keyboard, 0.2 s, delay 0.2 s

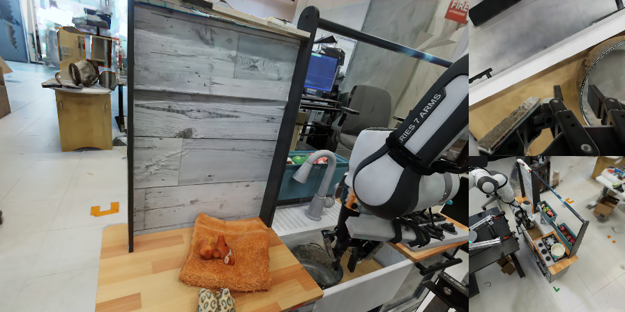R 342 414 424, 8 99 -8, -100 8 5, 36. Camera 497, 6 37 93, 99 -16 0

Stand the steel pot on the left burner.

> f6
